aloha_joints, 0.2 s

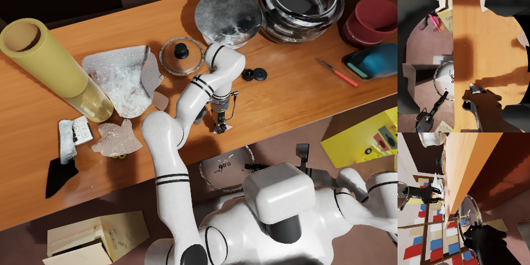R joints -36 96 -122 -104 -68 -44 158, 174 -55 -72, 43 82 -38, -16 -34 -93, 8. L joints -96 -97 118 45 95 107 -328, 327 28 35, -17 -1 -98, 98 7 -17, 30. Camera 94 164 801, 29 -8 -95, -26 -97 0
[-1.671, -1.691, 2.054, 0.787, 1.653, 1.861, -5.720, 0.48, -0.622, 1.669, -2.131, -1.814, -1.187, -0.775, 2.760, 0.14]

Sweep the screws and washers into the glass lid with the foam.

[-1.637, -1.713, 2.069, 0.808, 1.669, 1.829, -5.725, 0.74, -0.628, 1.609, -2.002, -1.710, -1.047, -0.917, 2.680, 0.00]
